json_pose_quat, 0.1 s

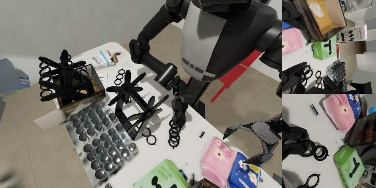R 254 122 56, 41 56 -72, 80 -60 0, 4. L 273 337 229, 79 -21 -57, -28 -96 -3, 92. Camera 612 163 786, -39 -42 -82, -73 68 0
{"right": {"position": [0.254, 0.122, 0.056], "rotation": [0.171, -0.828, -0.416, -0.335], "gripper": 0.004}, "left": {"position": [0.273, 0.337, 0.229], "rotation": [0.053, 0.878, -0.131, 0.458], "gripper": 0.092}}

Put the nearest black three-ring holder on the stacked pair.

{"right": {"position": [0.264, 0.127, 0.052], "rotation": [0.161, -0.839, -0.408, -0.323], "gripper": 0.000}}
